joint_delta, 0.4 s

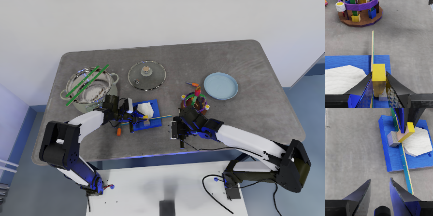R joints 46 69 43 -22 -8 -43, 214 -47 122, 33 57 -75, 93 -7 35, 22. L joints -17 95 48 -10 51 53, 299 75 81, 10 -84 -53, -99 -11 0, 15. Camera -118 -3 891, 50 -2 -87, -7 -100 -2

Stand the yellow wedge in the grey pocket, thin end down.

R439564613433475485508 L496513495502489502485
